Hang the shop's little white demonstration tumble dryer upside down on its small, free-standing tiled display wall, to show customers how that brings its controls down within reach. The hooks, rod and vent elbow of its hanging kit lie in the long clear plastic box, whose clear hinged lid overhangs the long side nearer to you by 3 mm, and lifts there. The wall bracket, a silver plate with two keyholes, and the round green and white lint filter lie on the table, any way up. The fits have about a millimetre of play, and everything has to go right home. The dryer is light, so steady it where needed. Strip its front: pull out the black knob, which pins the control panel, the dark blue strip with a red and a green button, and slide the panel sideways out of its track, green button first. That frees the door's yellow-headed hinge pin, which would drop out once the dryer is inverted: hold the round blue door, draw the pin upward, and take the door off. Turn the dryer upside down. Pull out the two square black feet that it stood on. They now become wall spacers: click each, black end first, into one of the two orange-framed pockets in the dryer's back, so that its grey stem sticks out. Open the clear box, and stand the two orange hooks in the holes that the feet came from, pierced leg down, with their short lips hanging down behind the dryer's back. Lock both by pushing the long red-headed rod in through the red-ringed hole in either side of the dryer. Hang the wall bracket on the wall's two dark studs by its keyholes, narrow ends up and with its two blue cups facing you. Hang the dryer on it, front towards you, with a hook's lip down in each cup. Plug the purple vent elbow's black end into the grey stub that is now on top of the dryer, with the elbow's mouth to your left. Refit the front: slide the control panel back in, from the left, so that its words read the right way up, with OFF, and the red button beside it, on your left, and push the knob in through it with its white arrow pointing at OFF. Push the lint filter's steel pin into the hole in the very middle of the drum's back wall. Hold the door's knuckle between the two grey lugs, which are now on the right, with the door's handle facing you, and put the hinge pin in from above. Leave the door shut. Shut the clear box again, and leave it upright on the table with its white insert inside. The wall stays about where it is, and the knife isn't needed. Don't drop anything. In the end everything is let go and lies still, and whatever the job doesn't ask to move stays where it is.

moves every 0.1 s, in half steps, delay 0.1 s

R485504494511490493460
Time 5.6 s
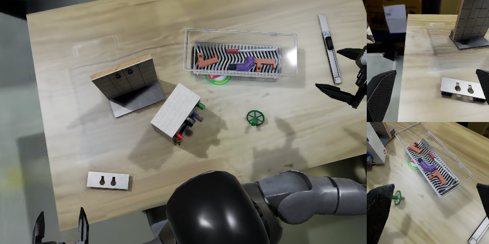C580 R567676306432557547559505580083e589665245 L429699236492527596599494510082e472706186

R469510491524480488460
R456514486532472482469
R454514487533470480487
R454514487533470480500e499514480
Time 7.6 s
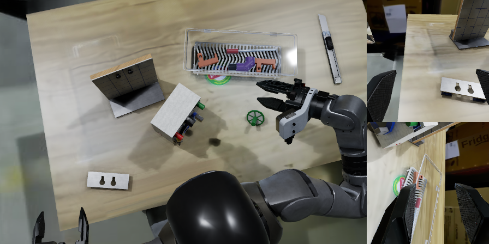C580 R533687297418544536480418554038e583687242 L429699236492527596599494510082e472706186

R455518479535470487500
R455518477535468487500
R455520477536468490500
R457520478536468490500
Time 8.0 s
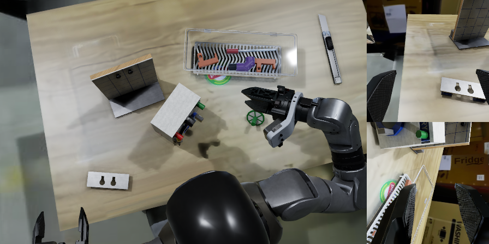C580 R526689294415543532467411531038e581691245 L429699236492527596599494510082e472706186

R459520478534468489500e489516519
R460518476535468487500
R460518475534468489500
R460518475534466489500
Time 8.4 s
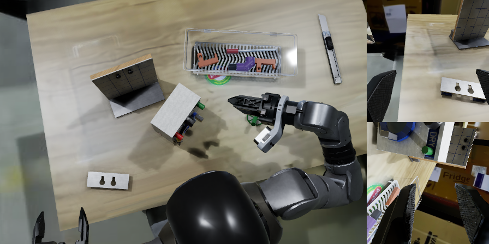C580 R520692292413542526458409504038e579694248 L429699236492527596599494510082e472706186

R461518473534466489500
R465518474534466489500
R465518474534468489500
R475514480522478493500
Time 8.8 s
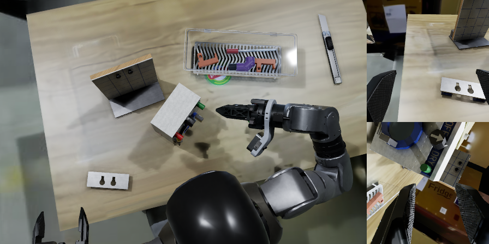C580 R514694289411542519454414477038e575697253 L429699236492527596599494510082e472706186

R478512479519480494500
R478510479519478494500
R476508478522476493500
R483506483512482496500
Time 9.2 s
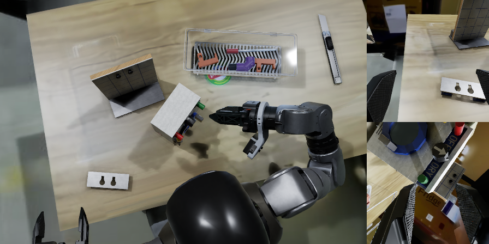C580 R511696287411544515454420461038e573699255 L429699236492527596599494510082e472706186

R485506484510486497500
R485504484510486497500
R483504483512484496500
R484504481514482497500
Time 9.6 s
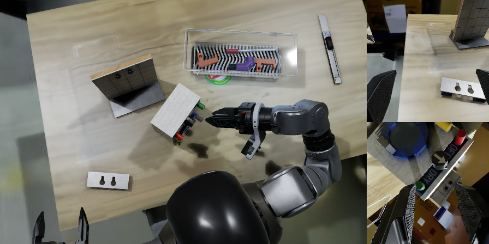C580 R509697286411545513455424453038e571699257 L429699236492527596599494510082e472706186

R484506481514484497500
R487504484510486497500
R490502488505490498500
R493500489503492499500
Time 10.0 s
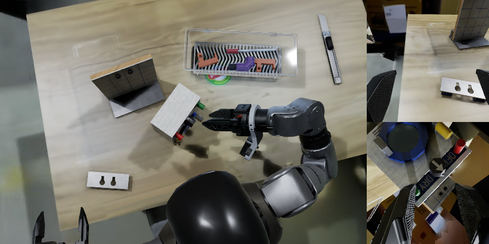C580 R507697284412546510457429445038e570700259 L429699236492527596599494510082e472706186

R495500492
R495500492
R495500492
R495500492
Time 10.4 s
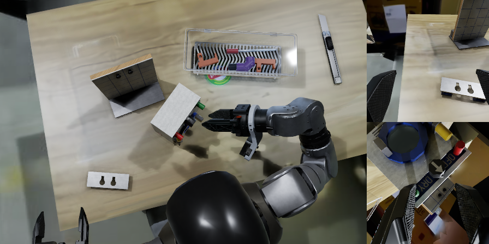C580 R507698284412546510457429444038e570700259 L429699236492527596599494510082e472706186

R495500492
R495500492
R495498492
R496498494
R498498495
R498498495
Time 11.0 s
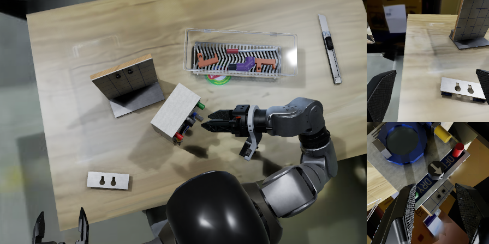C580 R507698284412546509458429443038e570700260 L429699236492527596599494510082e472706186

R498498495
R497498497
R497498497
R497498497
R499500497
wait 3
R483504500
R471508502
R467510503
R471512502
R478512502
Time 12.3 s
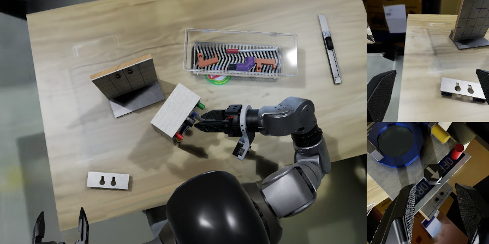C580 R502699284411545508459429443038e567702261 L429699236492527596599494510082e472706186

R482510502
R485508501
R487508501
R487506501
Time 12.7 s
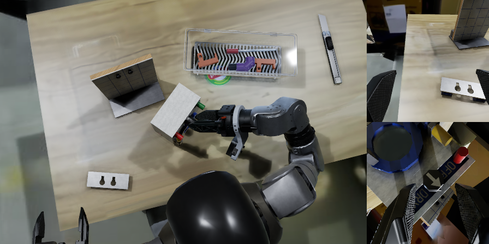C580 R499700284411546508458429443038e564703262 L429699236492527596599494510082e472706186

R487506501
R489506500
R494504500e501498503
R496502500e505496504
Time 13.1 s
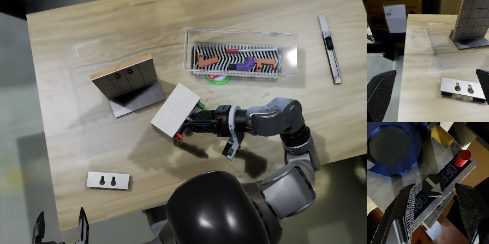C580 R497701284411546508458429443038e562704262 L429699236492527596599494510082e472706186

hold
hold
hold
hold
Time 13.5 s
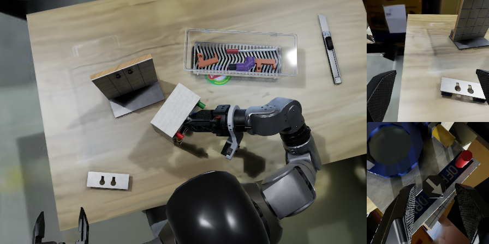C580 R497701284412546508458429443038e563704262 L429699236492527596599494510082e472706186

R501500498500498500462
R500500500500498500462
R500500500500498500476
R500500500498500499482
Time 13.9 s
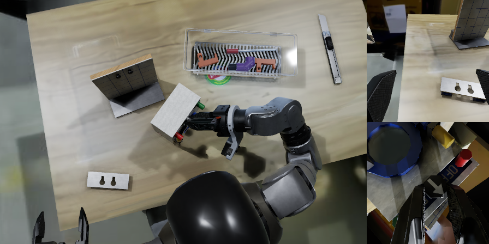C580 R497701284411546508458429443019e563704262 L429699236492527596599494510082e472706186

R500500500500500500482
R500500500500500500482
hold
hold
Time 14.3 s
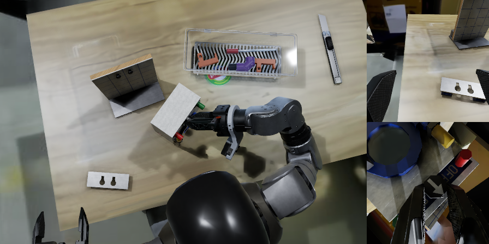C580 R497701284411546507458429443019e563704262 L429699236492527596599494510082e472706186

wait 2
R514500490
R527500480
R538500472
R544500467
R525468467497490507490
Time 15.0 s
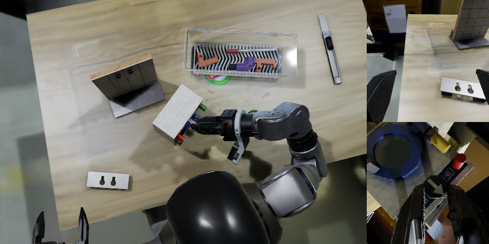C580 R501701281411545508459428444019e566703259 L429699236492527596599494510082e472706186

R504436465493482514490
R468400467487472523490
R439380464480466531490
R412388461479464526490
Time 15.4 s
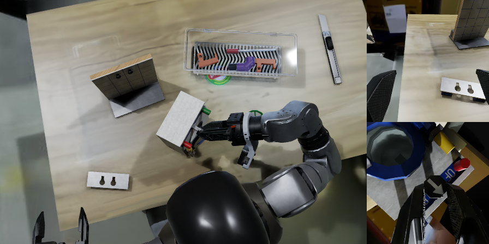C580 R502692277410543498467427440019e570698263 L429699236492527596599494510082e472706186

R405410458478464518490
R407442459483468506490
R415470464488474498490
R420486468494478493490
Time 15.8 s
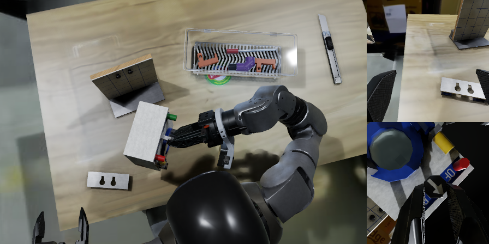C580 R486678269410535475487422438019e560690281 L429699236492527596599494510082e472706186

R446490484497490497490
R448502485501492496490
R441508480507490494490
R423508471511486493490
